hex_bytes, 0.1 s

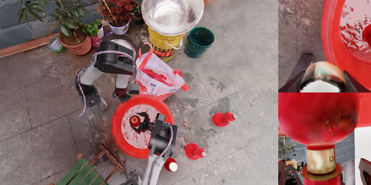R -29 951 117, -83 41 38, -43 -3 -90, 89. L -106 904 265, -5 100 0, 55 3 -84, 44. Camera 1167, 0 95 32, 100 0 0

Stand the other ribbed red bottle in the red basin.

7EE81674F8028B47FD00080C7438088057FA82DFFF
